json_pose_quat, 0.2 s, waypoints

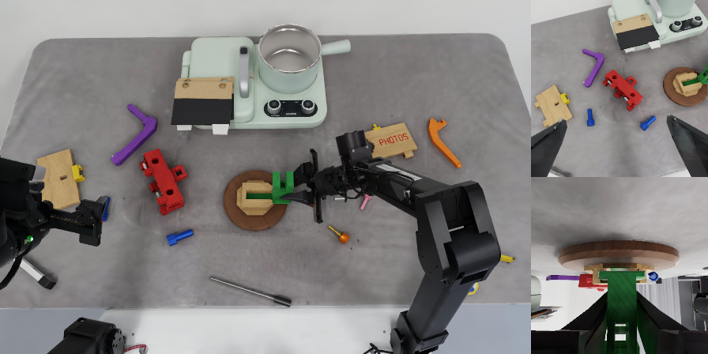R 327 -61 56, 0 86 -50, -100 1 1, 21. L 199 267 355, 68 -12 -73, -22 -97 -5, 91. Camera -12 -12 873, 42 -1 -91, -1 -100 0
{"right": {"position": [0.327, -0.061, 0.056], "rotation": [0.351, -0.610, 0.616, 0.355], "gripper": 0.021}, "left": {"position": [0.199, 0.267, 0.355], "rotation": [0.019, 0.922, -0.112, 0.370], "gripper": 0.091}}

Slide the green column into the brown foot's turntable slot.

{"right": {"position": [0.327, -0.056, 0.055], "rotation": [0.351, -0.609, 0.617, 0.354], "gripper": 0.015}, "left": {"rotation": [0.020, 0.922, -0.111, 0.370]}}
